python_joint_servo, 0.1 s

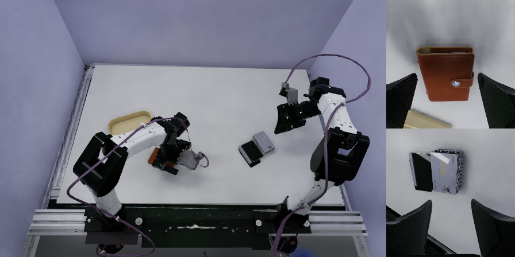R joints -15 105 87 -67 -31 -38, 339 -322 120, 21 48 -85, 46 -82 -34, 54. L joints -38 98 63 -52 12 76, 233 124 34, -8 -19 -98, -91 40 0, 86. Camera -165 54 957, 51 -3 -86, 1 -100 4
right.servo_j([-0.263, 1.828, 1.518, -1.163, -0.534, -0.661])
right.gripper.move(0.054)
left.servo_j([-0.658, 1.716, 1.092, -0.899, 0.204, 1.322])
left.gripper.move(0.086)

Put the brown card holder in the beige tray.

left.servo_j([-0.665, 1.768, 1.065, -0.830, 0.198, 1.296])
